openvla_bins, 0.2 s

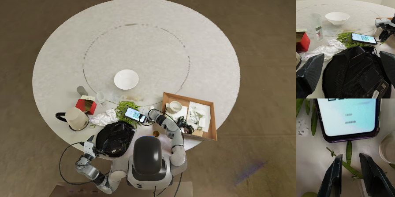R 4 157 1191, -23 36 90, 47 -77 43, 24. L -284 239 967, 34 -68 65, 94 28 -20, 82. Camera 1140, 0 -48 -88

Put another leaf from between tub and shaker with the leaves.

128 130 131 128 128 128 76 128 128 128 128 128 128 255
